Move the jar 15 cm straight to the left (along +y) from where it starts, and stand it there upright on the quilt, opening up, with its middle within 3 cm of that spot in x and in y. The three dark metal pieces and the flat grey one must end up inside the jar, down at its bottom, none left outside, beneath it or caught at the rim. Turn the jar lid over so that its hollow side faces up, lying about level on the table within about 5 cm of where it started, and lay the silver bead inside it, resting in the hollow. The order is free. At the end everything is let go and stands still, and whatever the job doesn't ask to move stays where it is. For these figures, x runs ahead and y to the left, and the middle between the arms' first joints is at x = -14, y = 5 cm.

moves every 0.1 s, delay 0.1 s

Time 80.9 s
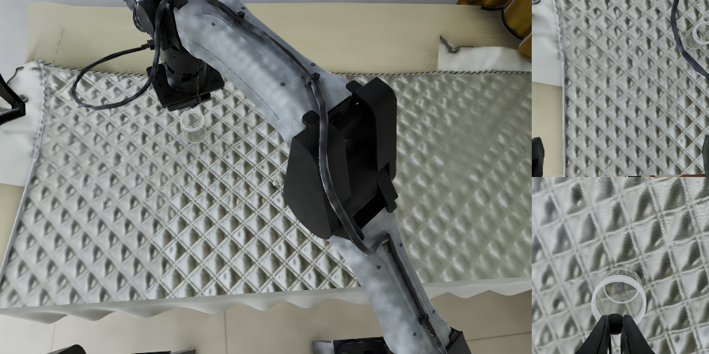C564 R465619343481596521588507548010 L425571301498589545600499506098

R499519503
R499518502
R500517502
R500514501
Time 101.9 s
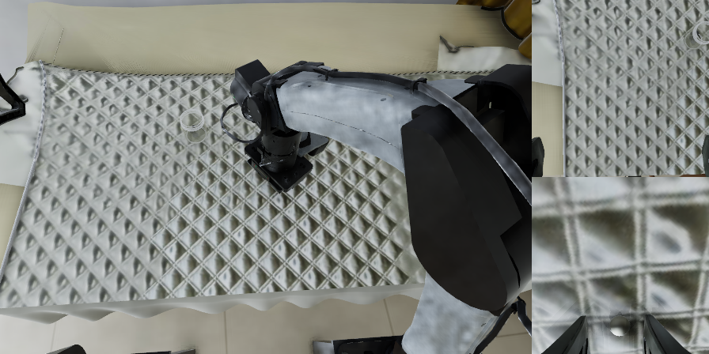C564 R506641315500600501569501427034 L425571301498589545600499506098

hold
hold
R500500499499500500474
R500500499499500500474
R500500499499500500488
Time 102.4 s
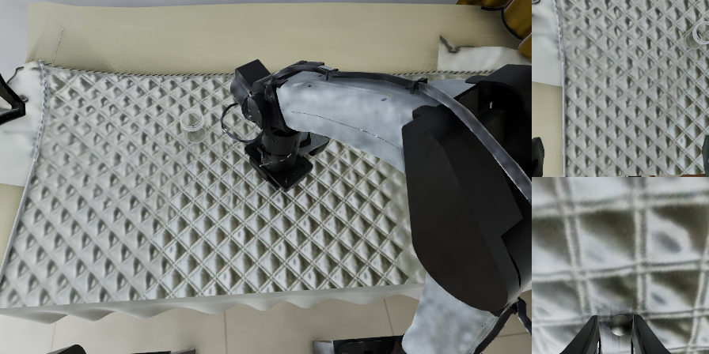C564 R506641315500600501569501427016 L425571301498589545600499506098

hold
hold
hold
R499495500
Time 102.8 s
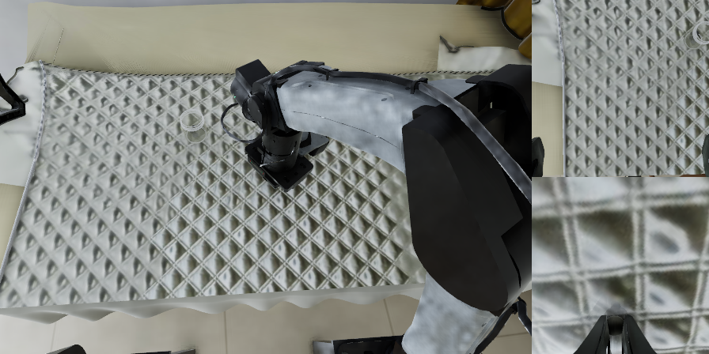C564 R506641315500600500569501427011 L425571301498589545600499506098

R499490500
R503478507500498500500
R507466516501497501500
R515470527502492501500
